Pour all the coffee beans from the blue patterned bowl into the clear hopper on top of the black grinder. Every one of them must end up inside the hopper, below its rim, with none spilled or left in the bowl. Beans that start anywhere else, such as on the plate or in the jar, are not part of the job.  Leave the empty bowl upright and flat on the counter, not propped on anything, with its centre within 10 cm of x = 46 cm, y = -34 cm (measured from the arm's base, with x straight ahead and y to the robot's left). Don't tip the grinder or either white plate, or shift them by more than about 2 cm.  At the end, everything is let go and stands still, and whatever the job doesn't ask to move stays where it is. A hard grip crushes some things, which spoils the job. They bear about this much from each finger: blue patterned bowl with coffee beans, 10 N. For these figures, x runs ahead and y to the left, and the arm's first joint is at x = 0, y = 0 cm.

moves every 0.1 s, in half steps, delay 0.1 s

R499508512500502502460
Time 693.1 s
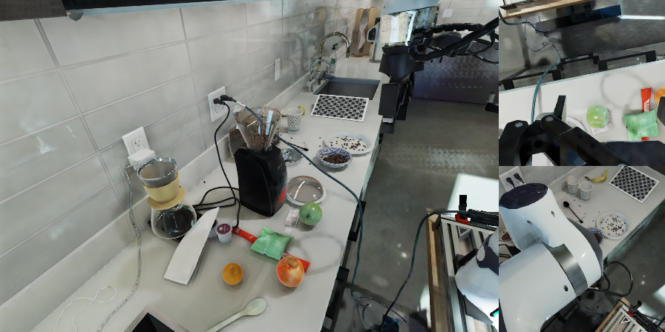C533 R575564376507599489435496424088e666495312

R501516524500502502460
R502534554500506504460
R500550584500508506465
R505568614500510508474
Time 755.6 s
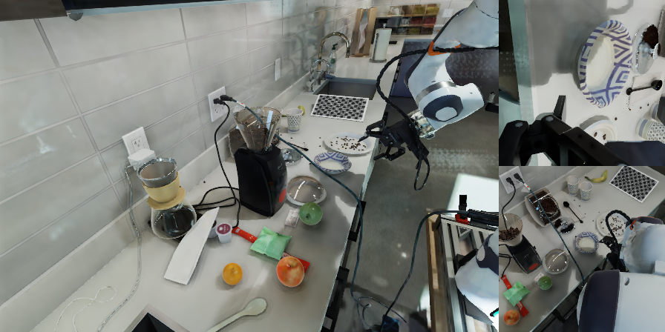C533 R600625457436569535440427533088e623490361

done
